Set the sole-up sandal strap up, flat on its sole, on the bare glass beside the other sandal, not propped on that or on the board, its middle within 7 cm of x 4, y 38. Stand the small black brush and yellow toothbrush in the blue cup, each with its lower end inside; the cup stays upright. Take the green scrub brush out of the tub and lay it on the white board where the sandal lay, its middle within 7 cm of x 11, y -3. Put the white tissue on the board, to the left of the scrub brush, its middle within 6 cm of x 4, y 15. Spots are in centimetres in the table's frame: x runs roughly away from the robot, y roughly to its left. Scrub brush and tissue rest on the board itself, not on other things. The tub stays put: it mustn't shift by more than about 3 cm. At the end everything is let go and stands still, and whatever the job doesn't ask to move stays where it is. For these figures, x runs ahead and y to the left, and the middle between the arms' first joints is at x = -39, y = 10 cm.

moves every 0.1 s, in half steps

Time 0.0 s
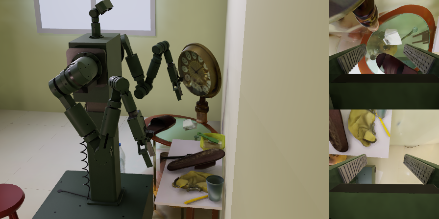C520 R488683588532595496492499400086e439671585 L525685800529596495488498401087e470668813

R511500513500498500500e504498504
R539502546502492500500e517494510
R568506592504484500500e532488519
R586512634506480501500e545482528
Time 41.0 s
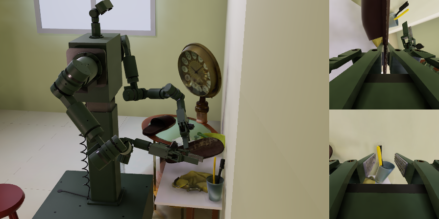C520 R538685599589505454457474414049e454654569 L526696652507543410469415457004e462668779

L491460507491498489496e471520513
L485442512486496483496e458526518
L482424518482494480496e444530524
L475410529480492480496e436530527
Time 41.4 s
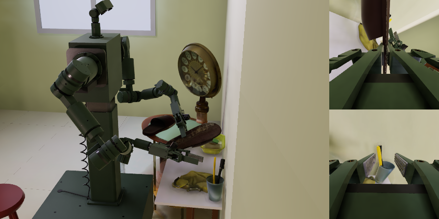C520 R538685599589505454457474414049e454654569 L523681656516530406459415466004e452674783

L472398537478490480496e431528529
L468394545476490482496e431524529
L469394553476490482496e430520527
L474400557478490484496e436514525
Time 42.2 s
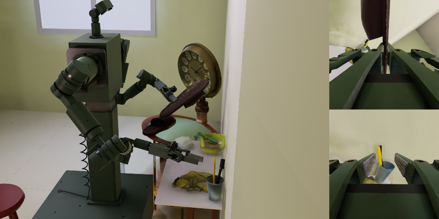C520 R538685599589505454457474414049e454654569 L515644674531500405445418482004e430680792

hold
hold
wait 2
L508508503502498498496e498500500
L528530515509492493496e499502514
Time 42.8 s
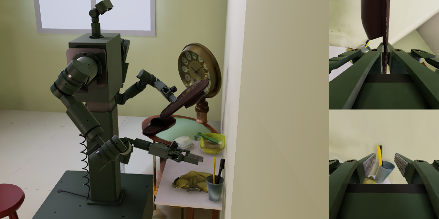C520 R538685599589505454457474414049e454654569 L516646675533501406444420480004e430680793

L554558533517484486496e503504534
L576578553524478477496e507504552
L592590575533474467496e511504565
L600592596540474458496e512500577
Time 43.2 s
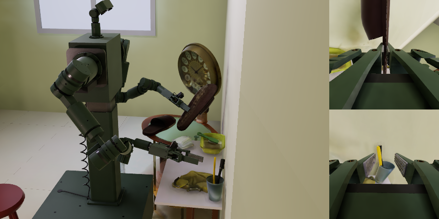C520 R538685599589505454457474414049e454654569 L535663690551511415435440454004e432681805

L604586614545476449496e515496587
L601570627548478441496e518490595
L587550630554484434496e520482600
L571532624559494428496e524472602
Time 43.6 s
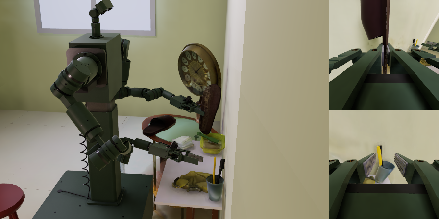C520 R538685599589505454457474414049e454654569 L556676717568511428428499431005e436678826

L551522611563504425496e527464604
L528520596565512427496e526456602
L506524582565520431496e526448596
L487538572568528437496e525440592
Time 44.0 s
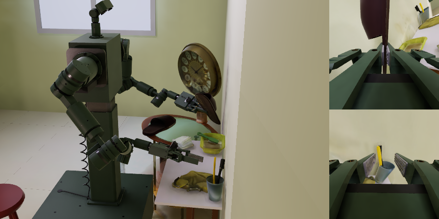C520 R538685599589505454457474414049e454654569 L560681737565510424440568458005e442667847

L473550567567534445496e525436584
L463566568564538453496e521436572
L459574574558538462496e518438562
L460576578553534471496e516440555
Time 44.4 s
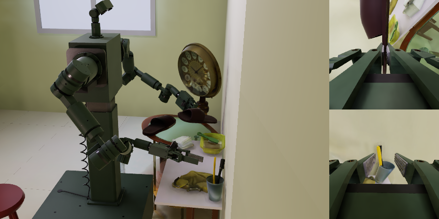C520 R538685599589505454457474414049e454654569 L551695752547529416465593512005e446654863

L464572578548530479496e512446543
L469558571539526486496e511456533
L478542559527518493496e508466523
L489524535516510496496e503482512
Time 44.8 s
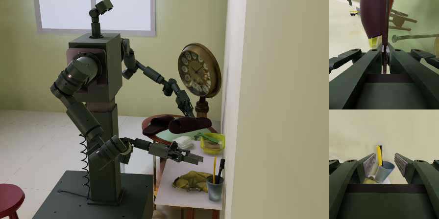C520 R538685599589505454457474414049e454654569 L544707766535546419478589541005e448645869

L497506512e500494504
hold
hold
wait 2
L502518496e499514490
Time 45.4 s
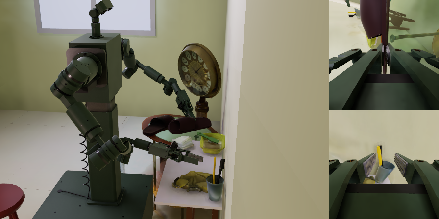C520 R538685599589505454457474414049e454654569 L544708767535547419479588543005e448645869

L503552486502500498496e499536472
L500554480502502496496e499538470
L499522488e501518486
hold
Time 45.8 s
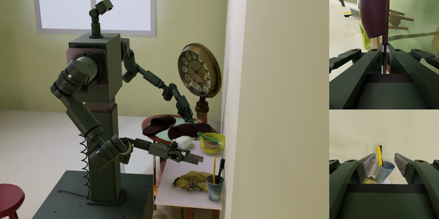C520 R538685599589505454457474414049e454654569 L544716764535547419481588544005e448651865

hold
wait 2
L498502504500500500514
L497504506500500500505
L495506511500500500516
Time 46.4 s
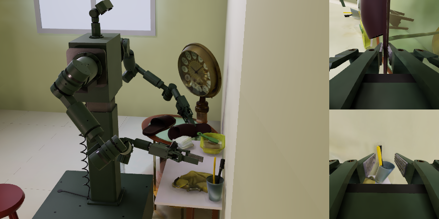C520 R538685599589505454457474414049e454654569 L544716765535547419481588543011e448651865

L493506515500500500511
L492508517500500500514
L492508517500500500508
L494508517500500500505
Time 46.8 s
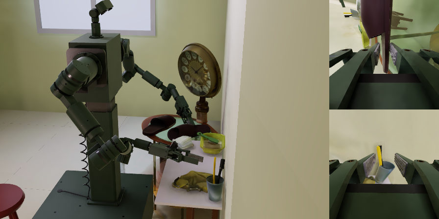C520 R538685599589505454457474414049e454654569 L542718769535547419481588543024e445651866

L492508519
L490506521
L490504521
L490496521
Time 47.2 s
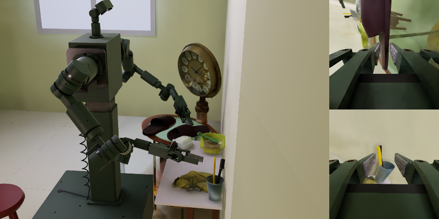C520 R538685599589505454457474414049e454654569 L540718773535547419481588543025e443650867

L490490523
L493492515
L497486506500500500511
L498478504500500500511
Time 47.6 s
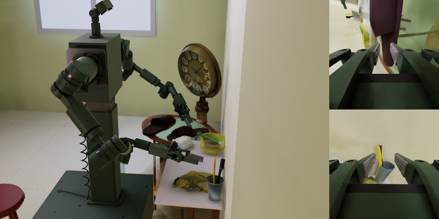C520 R538685599589505454457474414049e454654569 L539715776535547419481588543030e441648869

L496476504500500500509
L496474504
L498474504
L498478504
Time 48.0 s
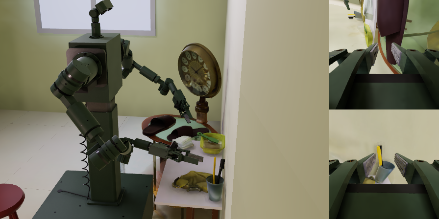C520 R538685599589505454457474414049e454654569 L539709777535547419481588543034e441644872

L498480504500500500518
L498476502500500500518
L500478500502500500513
L500492500
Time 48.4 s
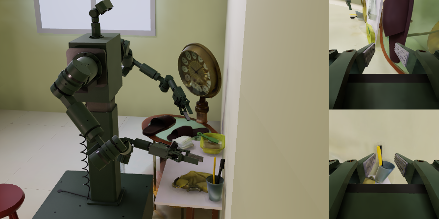C520 R538685599589505454457474414049e454654569 L539705777535547419481588543051e441641874

hold
hold
hold
L504500496498498500500e498504498
L515496484492492503500e497514492
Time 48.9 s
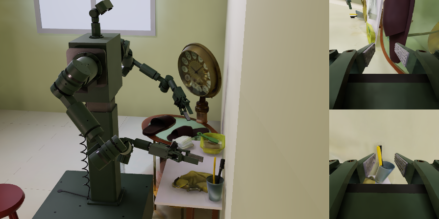C520 R538685599589505454457474414049e454654569 L540705776537546419480589542051e440642873

L527492471486484503500e494526484
L538488460481476506500e492538477
L545484451475470511500e491548467
L553480446471466513500e490554459
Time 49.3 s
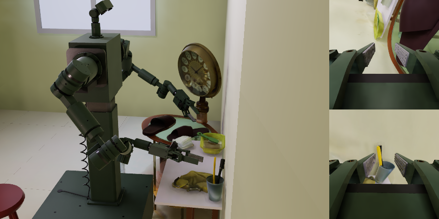C520 R538685599589505454457474414049e454654569 L549702767551536422467592521051e439651867

L554480442467462515500e491558451
L553480442464460520500e490560443
L549482443460460524500e491560435
L543486443460462526500e493558428
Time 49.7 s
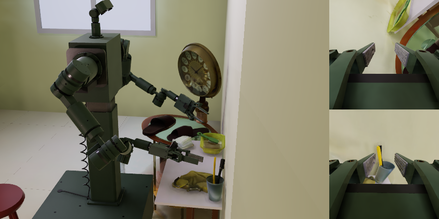C520 R538685599589505454457474414049e454654569 L561698756569525433452586482051e437664854

L532490440461464530500e495552426
L522492441463466532500e498546424
L512494440465472532500e498540424
L504496437467476531500e501534426
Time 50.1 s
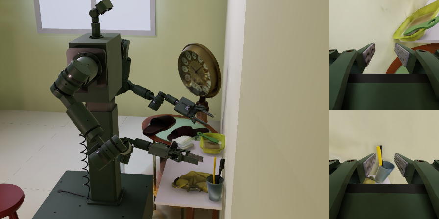C520 R538685599589505454457474414049e454654569 L566698745578526443442565451051e436673839

L498496442471480529500e501528432
L493496446475484527500e500520440
L489498455480488522500e501516450
L490496465485492516500e500510464
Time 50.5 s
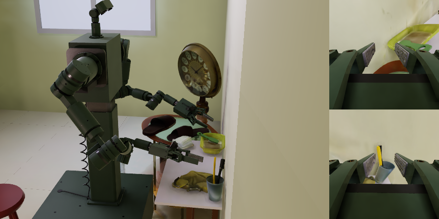C520 R538685599589505454457474414049e454654569 L564698733579533449439540432051e436678825

L494496479493496509500e502506480
L497498492e501502492
hold
hold
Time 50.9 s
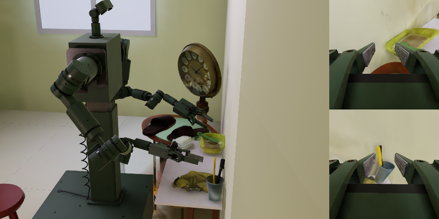C520 R538685599589505454457474414049e454654569 L564697731579534449439537430051e437679822

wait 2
L504502498498498502500e501502490
L511510491495490511500e507506465
L514516482494482521500e514508438
L513516471491476529500e522506415
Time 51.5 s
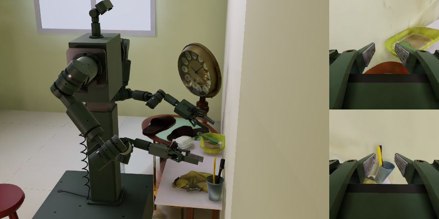C520 R538685599589505454457474414049e454654569 L566701729579542456443527423051e438680813

L506512457487474533500e526502401
L495504448487476533500e526494397
L484496445489480533500e526486399
L476488446491484529500e523482411
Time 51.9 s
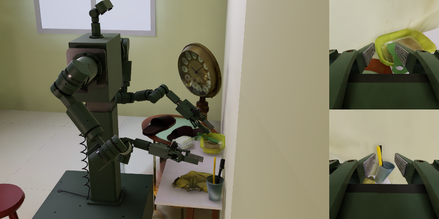C520 R538685599589505454457474414049e454654569 L563703718573560466453507412051e444678792

L477484454492488521500e517482432
L487488473495492513500e510488459
L497494490e505496485
L500496498
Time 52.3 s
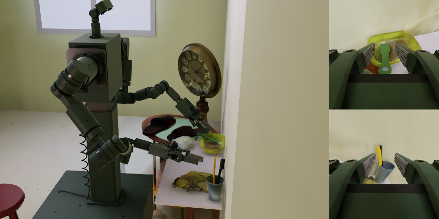C520 R538685599589505454457474414049e454654569 L561701714569564467457500410051e446676784

hold
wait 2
L506510495
L511520493
L512524495500502500500
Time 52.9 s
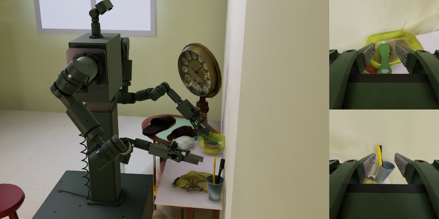C520 R538685599589505454457474414049e454654569 L562704712569564467457500410051e447676784

L512524495
L512522497
L510522497
L510522495
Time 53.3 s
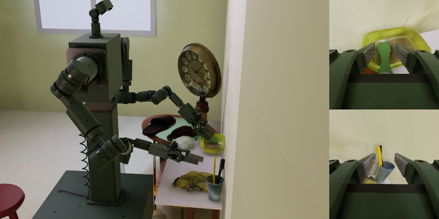C520 R538685599589505454457474414049e454654569 L565709711569564467456500410051e448676784

L510522495
L510522497
L508520497
L508518497
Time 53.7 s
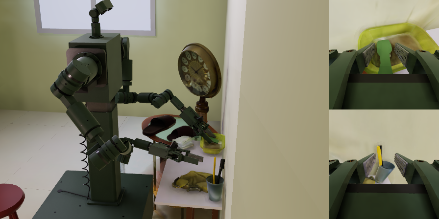C520 R538685599589505454457474414049e454654569 L566713710569564467456500410051e448676784

L506510499500500500495
L502500500500500500495
L500500500500500500491
L500500500500500500491
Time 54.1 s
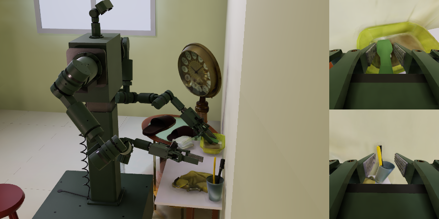C520 R538685599589505454457474414049e454654569 L567714710569564467456500410042e449676784

L500500500500500500491
L500500500500500500491
L500500500500500500491
L500500500500500500491
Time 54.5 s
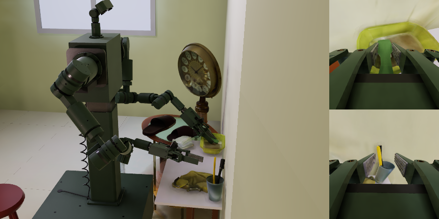C520 R538685599589505454457474414049e454654569 L567714710569564467456500410033e449676784

L500500500500500500491
L500500500500500500495
L500500500500500500495
L498488500500500500495
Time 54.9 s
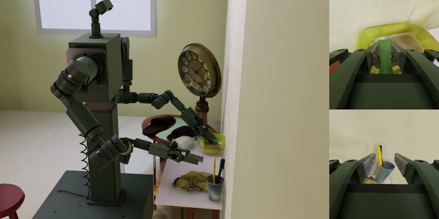C520 R538685599589505454457474414049e454654569 L567714710569564467456500410033e449676784

L498476500500500500505
L498472500
L498476500
L498476498
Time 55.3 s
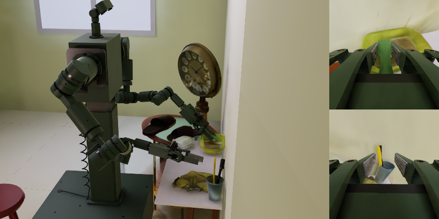C520 R538685599589505454457474414049e454654569 L566708711569565467456500410033e449675783

L498474498
L498472500
L498472500
L500472498
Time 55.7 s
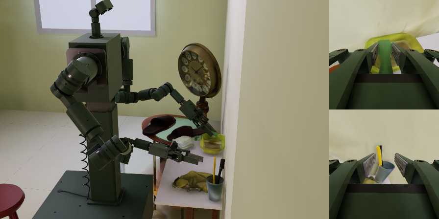C520 R538685599589505454457474414049e454654569 L566703711569565467456500410033e450675782

L500476498
L500488500
hold
hold
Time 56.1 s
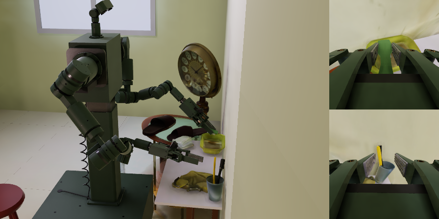C520 R538685599589505454457474414049e454654569 L566700711569564467456500410033e451674782

hold
L498498480500504498500e500500498
L489496429497514492500e506498495
L473494372495526486500e512494495
L453498334492536485500e517492492
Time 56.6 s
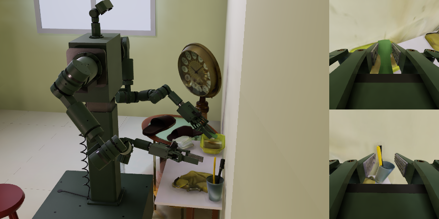C520 R538685599589505454457474414049e454654569 L561699689568558454443501418033e453673781

L432504320492542485500e519490490
L415510330493542487500e519490488
L409516356493538489500e517490490
L419518396495530492500e514492495
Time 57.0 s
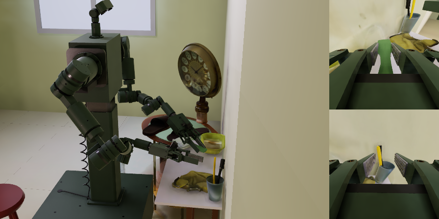C520 R538685599589505454457474414049e454654569 L543701654555548432421504439032e456671778

L450514441498518496500e508496495
L484504480500506498500e502498498
hold
hold
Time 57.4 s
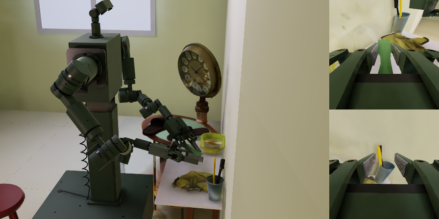C520 R538685599589505454457474414049e454654569 L539703649552547429418504443032e457671778

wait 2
L504518502e494502499
L510562503500498498500e481504494
L502596502e473506489
L490582501500502502500e477504490
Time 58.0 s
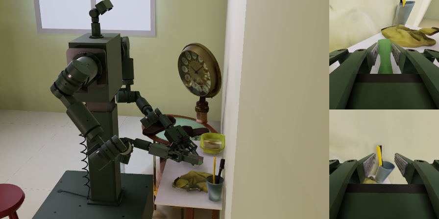C520 R538685599589505454457474414049e454654569 L539716649553546429418505443032e454672776

L492534501e490502497
L498506500
hold
hold
hold
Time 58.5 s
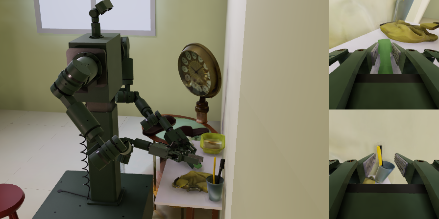C520 R538685599589505454457474414049e454654569 L539719649552547429418504443032e453672776

L500500500500500500519
L500500500500500500519
L500500500500500500515
hold
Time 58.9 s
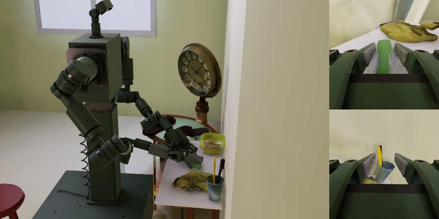C520 R538685599589505454457474414049e454654569 L539719649552547429418504443049e453672776

hold
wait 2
L496490504
L495478509
L493476511
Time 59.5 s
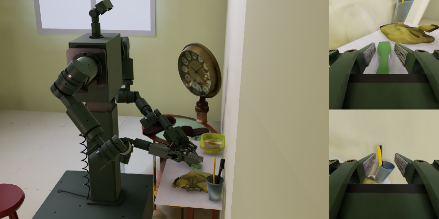C520 R538685599589505454457474414049e454654569 L538716651552547429418504443049e453672778

L495484507
L495484507e480504496
L493478509e475506494
L493476509
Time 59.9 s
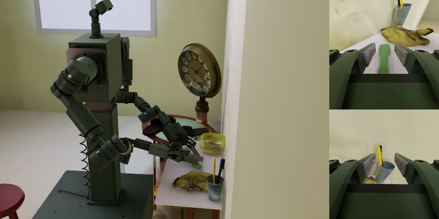C520 R538685599589505454457474414049e454654569 L537712652552547429418504443049e450674778

L493476509
L493476509
L495484507e479502492
L498494502e478502486
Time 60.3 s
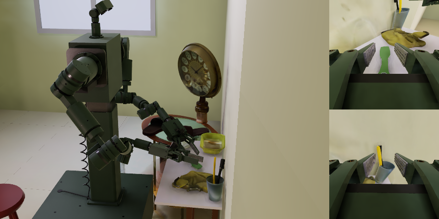C520 R538685599589505454457474414049e454654569 L536707654552547429418505443049e448674779

hold
hold
hold
hold
